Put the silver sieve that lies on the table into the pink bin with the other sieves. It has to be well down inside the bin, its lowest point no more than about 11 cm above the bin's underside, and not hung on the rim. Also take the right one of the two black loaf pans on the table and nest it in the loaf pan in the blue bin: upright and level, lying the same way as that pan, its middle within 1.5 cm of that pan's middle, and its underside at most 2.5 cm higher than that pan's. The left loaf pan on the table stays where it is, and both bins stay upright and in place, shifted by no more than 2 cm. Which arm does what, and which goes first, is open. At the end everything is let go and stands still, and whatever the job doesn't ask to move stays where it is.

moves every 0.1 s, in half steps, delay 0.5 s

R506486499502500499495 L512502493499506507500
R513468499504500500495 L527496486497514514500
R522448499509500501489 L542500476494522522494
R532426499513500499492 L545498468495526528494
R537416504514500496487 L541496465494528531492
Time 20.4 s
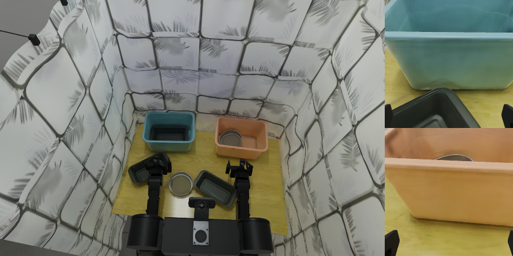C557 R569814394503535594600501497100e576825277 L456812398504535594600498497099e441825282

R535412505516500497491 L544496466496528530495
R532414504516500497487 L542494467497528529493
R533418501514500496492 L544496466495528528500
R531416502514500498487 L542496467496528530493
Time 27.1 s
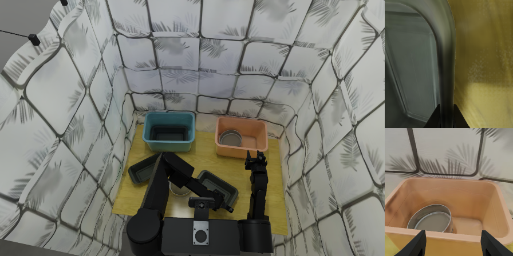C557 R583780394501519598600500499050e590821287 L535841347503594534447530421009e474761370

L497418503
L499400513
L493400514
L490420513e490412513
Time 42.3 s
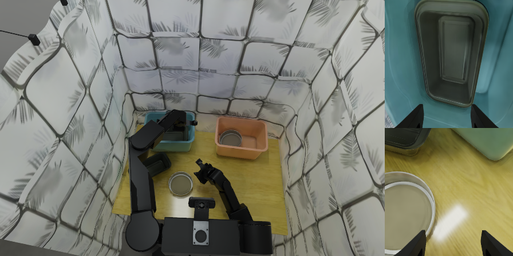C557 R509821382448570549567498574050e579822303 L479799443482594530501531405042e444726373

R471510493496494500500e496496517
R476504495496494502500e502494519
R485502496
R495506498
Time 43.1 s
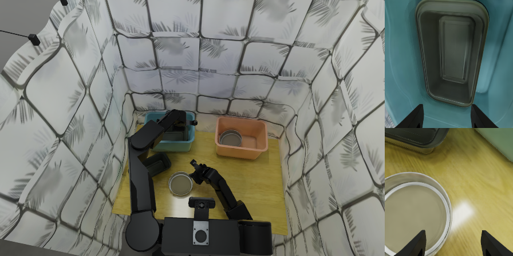C557 R503824381446573543562500578050e578821307 L479798443482594530501531405042e444726373

hold
hold
hold
R489526509495500493500
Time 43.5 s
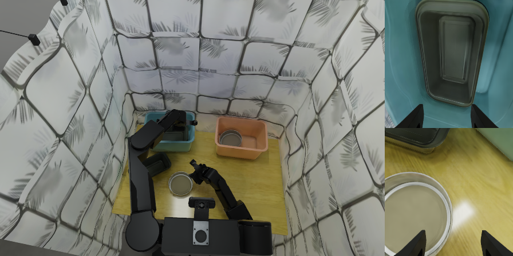C557 R503824381446573542562500578050e578821308 L479798443482594530501531405042e444726373

R478554520490500487500
R479546518493500490500
R471544514492500492492
R468554518491500489492
R472542516492500492500
R478534509
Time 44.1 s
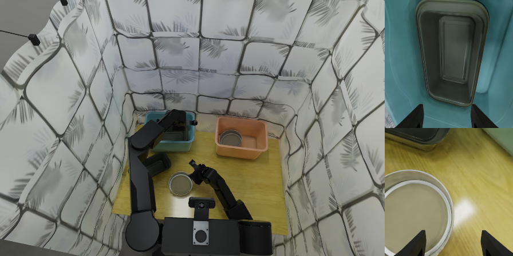C557 R502828382448576540562500579050e577820309 L479798443483594530501531405042e444726373

R483538507e495498509
R484538503e495498509
R490530502
R492514506
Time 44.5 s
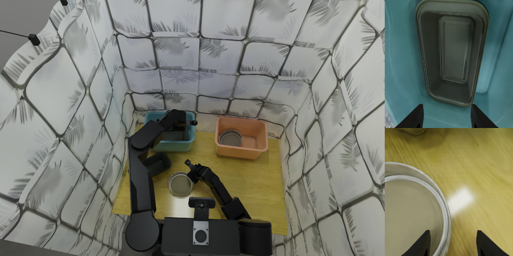C557 R498838385454582536562500579042e574819313 L479798443483594530501531405042e444726373

R493510505
R494502502500500500460
R494498502500500500460
R493494503502500499474
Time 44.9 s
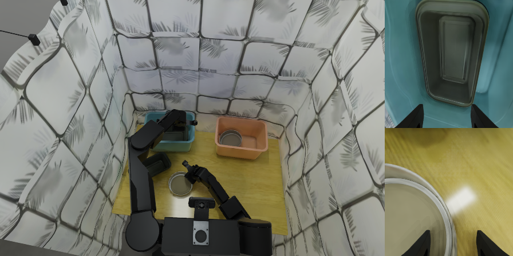C557 R495845386454582535562501579042e573819315 L479798443483594530501531405042e444726373

R492494501500500500494
R493498499500500500495
R491498499500500500495
R493482499503500503495
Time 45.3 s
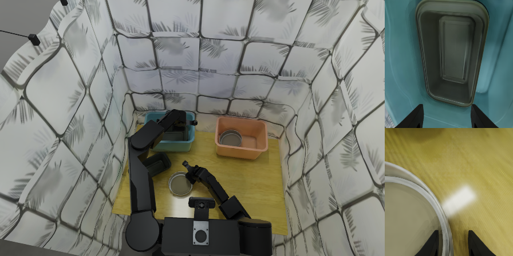C557 R496847387455582535562501578017e573819315 L479798443483594530501531405042e444726373

R496466500505502507495
R503440501510506513495
R507418501514506518495
R518404501517508519495
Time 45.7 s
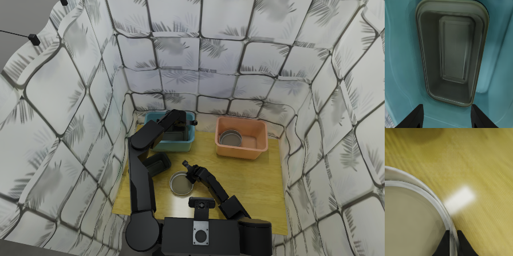C557 R495846387455582535562501579007e572819315 L479798443483594530501531405042e444726373

R526404500516508522495
R530426498512506517495
R530446500509506511495
R520474496503504507495
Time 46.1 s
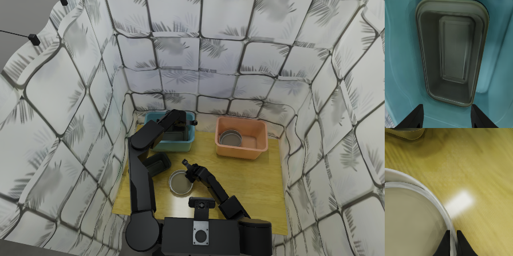C557 R494840388452579539563499578006e572819315 L479798443483594530501531405042e444726373

R513490494
R510502493
R510502493
R509502492
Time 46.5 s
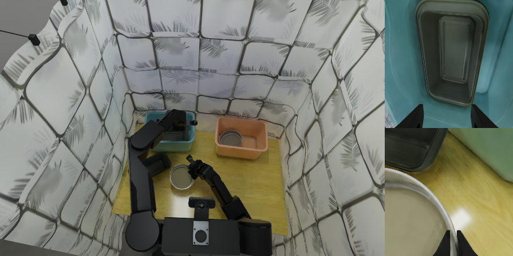C557 R497823389446569548566499575006e574819314 L479798443483594530501531405042e444726373

R509502492
R507500495
R504498500
hold
hold
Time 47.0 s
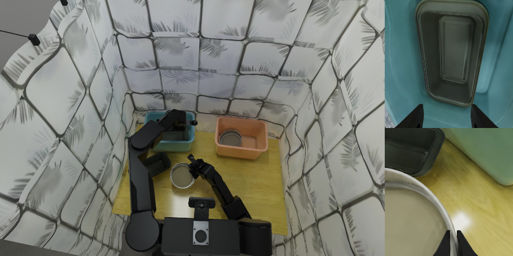C557 R498821390445567549566499575006e575819313 L479798443483594530501531405042e444726373

hold
hold
R507472501504504505495
R515444504508510508496
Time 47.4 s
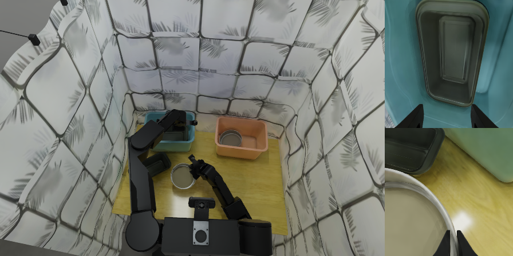C557 R499821389445567549567500574006e575820312 L479798443483594530501531405042e444726373

R524408509514514512495
R526388510520516515496
R540384522522520517496
R550388531520522515496
R556416539515520509496
R554432544513518505496
R555452542510516502496
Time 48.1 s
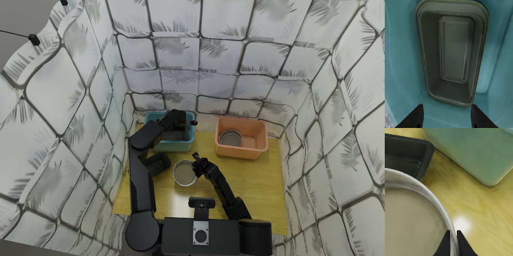C557 R504811390446562557573501568006e575820312 L479798443483594530501531405042e444726373

R538468527506510499496e523486523
R544474531506512499496e529484522
R551472537506512499496
R560472544507516501496
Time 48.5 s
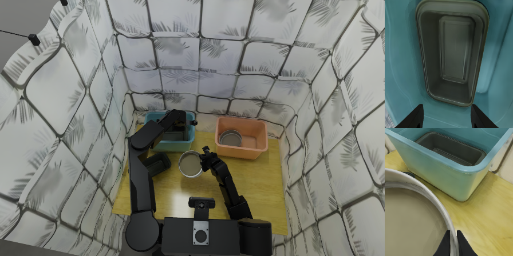C557 R514795395450552569582502558006e576819313 L479798443483594530501531405042e444726373

R544478538506512499496
R543486538502512499496
R554488544502514499496
R569484553504518500496
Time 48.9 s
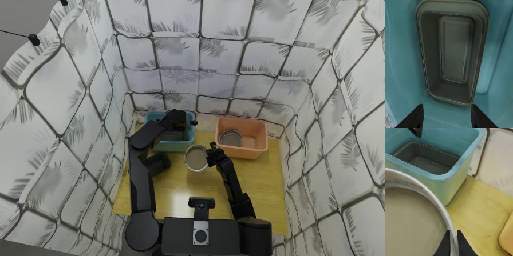C557 R524790400456550575587501550006e580817315 L479798443483594530501531405042e444726373

R548488540503512501496
R543494538500512500496
R550494546499514498496
R568492556498518496496
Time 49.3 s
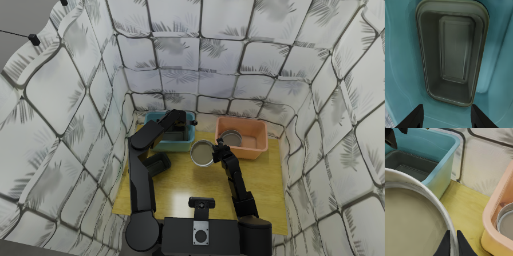C557 R533787406462547580591501542006e583816317 L479798443483594530501531405042e444726373

R549492544499512498496
R546496541499512498496
R555500546497516499496
R569498555497520499496
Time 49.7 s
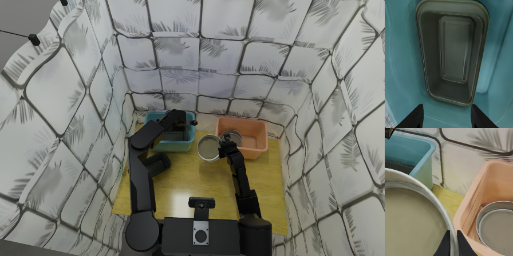C557 R543786412469547583594501534006e586814318 L479798443483594530501531405042e444726373

R551494543499514498496
R546498541498512496496
R555500548498514496496
R570498557498518496496
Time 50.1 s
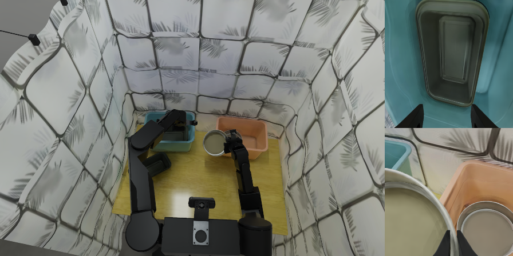C557 R552787419476548584596501526006e589812321 L479798443483594530501531405042e444726373

R552494541499514498496
R547500539497514499496
R553506547497516499496
R568504556497520499496
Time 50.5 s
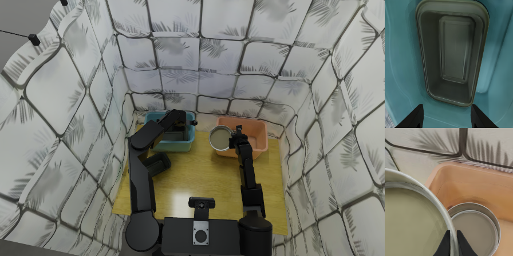C557 R562788426484550585598501518006e591809324 L479798443483594530501531405042e444726373

R550500540498514496496
R538520534487510495496
R535542537477512492496
R527528532484510494496
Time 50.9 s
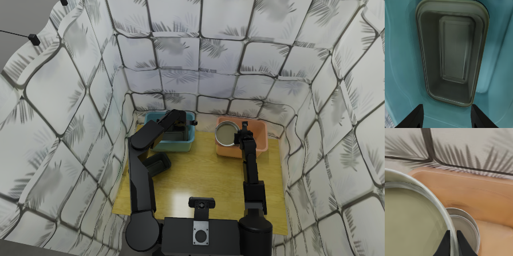C557 R571789433492551586600501508006e592806327 L479798443483594530501531405042e444726373

R506538519479502492496
R495558513467500490496
R496568517465502489496
R494560518469502489496
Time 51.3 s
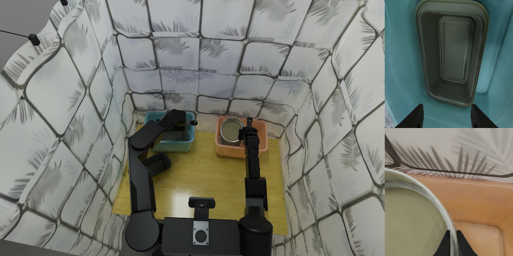C557 R581793440501555583600500499006e593803331 L479798443483594530501531405042e444726373

R488548514476500491496
R482536514484498494496
R480528513489498496496
R483522512492498497496
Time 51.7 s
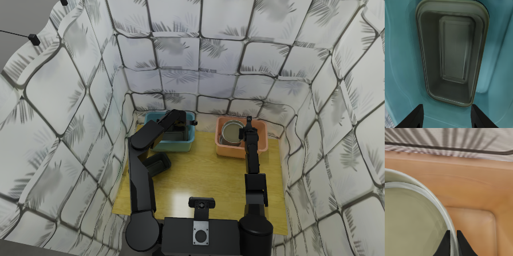C557 R584803442507570571600495495006e593799335 L479798443483594530501531405042e444726373

R485516511492498497496
R485510511494498496496
R484504513
R481504512497498497496
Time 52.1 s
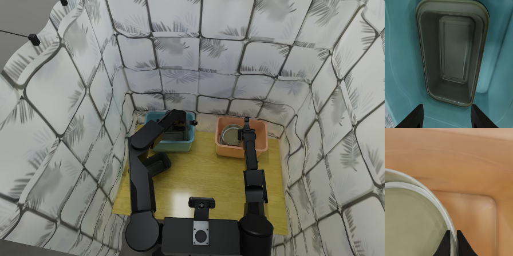C557 R585814442511579560599490495006e593797339 L479798443483594530501531405042e444726373

R483508512494498496496
R484506513496498495496
R486500513
R485496511
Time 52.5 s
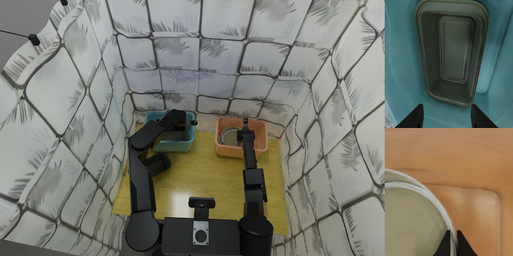C557 R585818442512582556599489495006e592796340 L479798443483594530501531405042e444726373

R486496508
R486496508
R486496508
R484496509
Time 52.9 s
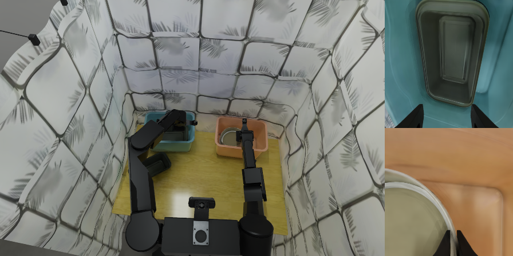C557 R585821443512584554599488495006e591796341 L479798443483594530501531405042e444726373

R488496507
R493494505
R499494503
hold
hold
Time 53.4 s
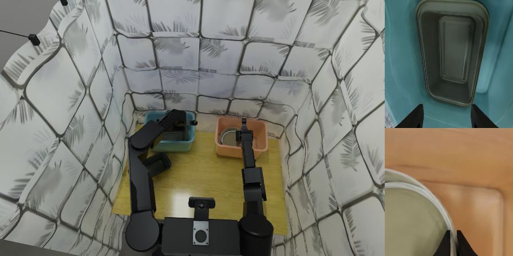C557 R584821443513584553599487496006e591796341 L479798443483594530501531405042e444726373

hold
R499498503500500500521
R500500500500500500521
R500500500500500500515
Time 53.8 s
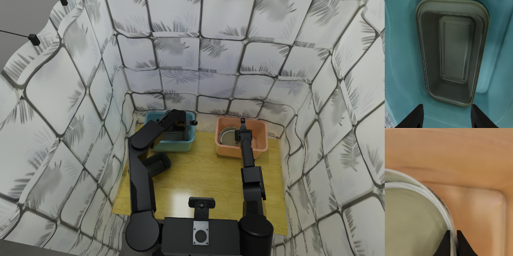C557 R583821444513584553599487496006e590795342 L479798443483594530501531405042e444726373

R501506497
R501506497
R501506497
R501506497
R501486491505500507500
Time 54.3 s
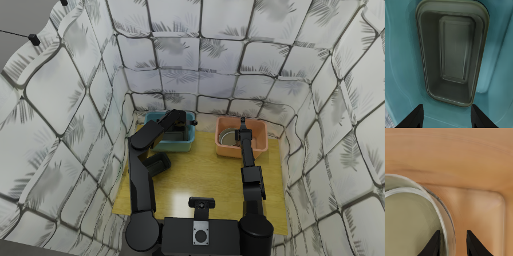C557 R583820444513583554599487496024e590795342 L479798443483594530501531405042e444726373

R501466487514498512500
R504436479526498519500
R515424470529500522500
R525412461535502511500
R519404459538502501500
R509404455539500499500
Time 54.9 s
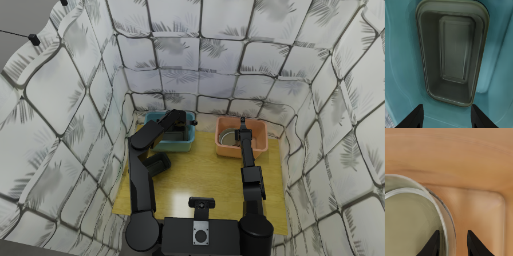C557 R581818444511583555599489497025e590796341 L479798443483594530501531405042e444726373

R513404453539502499500
R516440467524502501500
R516476482511502500500
R517496493
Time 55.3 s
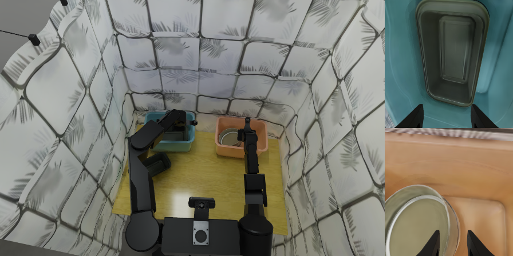C557 R581804439502571570600500497025e593801334 L479798443483594530501531405042e444726373

R517504493
R517506493
R517506493
R511504495
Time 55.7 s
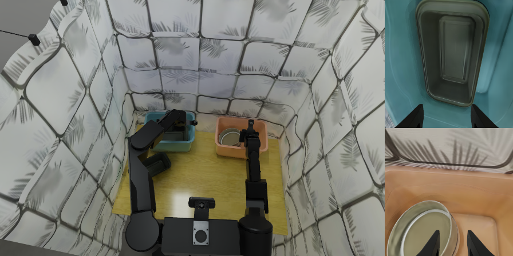C557 R581789433502555583600500498025e594805328 L479798443483594530501531405042e444726373

R506498498
hold
hold
hold
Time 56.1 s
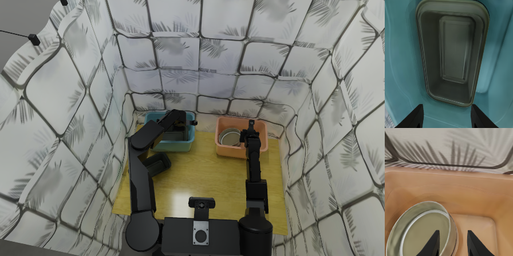C557 R582790433502555583600500497025e594805328 L479798443483594530501531405042e444726373

hold
hold
hold
hold
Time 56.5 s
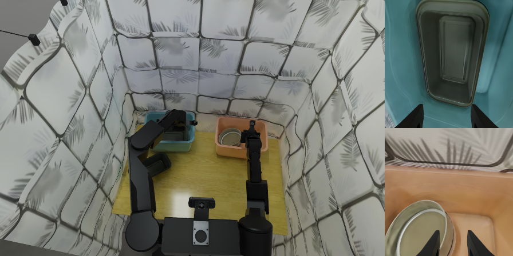C557 R583790433503555583600500496025e595805327 L479798443483594530501531405042e444726373

hold
hold
hold
hold
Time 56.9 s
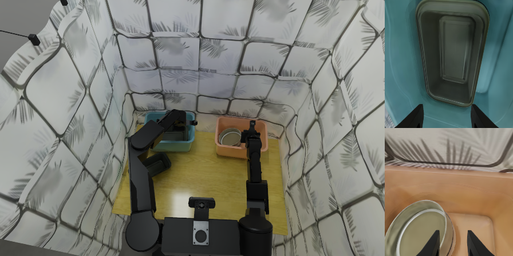C557 R583790432503555584600500496025e595805327 L479798443483594530501531405042e444726373

hold
hold
hold
hold
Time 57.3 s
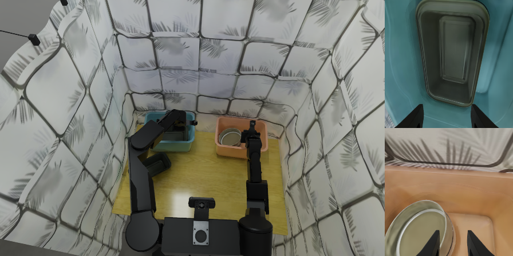C557 R583790432503555584600500496025e595805327 L479798443483594530501531405042e444726373

done
